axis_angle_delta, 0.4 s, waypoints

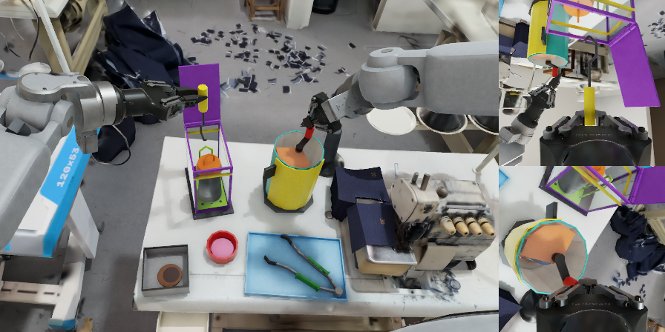R 647 -21 220, 47 28 -84, 71 45 55, 0. L 603 223 344, 50 -82 -30, 85 52 0, 18. Camera 10 200 854, 62 -10 -78, -6 -99 8

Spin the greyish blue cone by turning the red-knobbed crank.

right position: -6.8 -2.8 -0.2; rotation: 0.65 0.76 -0.07 0.7
left position: 0.0 0.0 0.0; rotation: 0.13 -0.99 0.02 0.1; gripper: 0.0
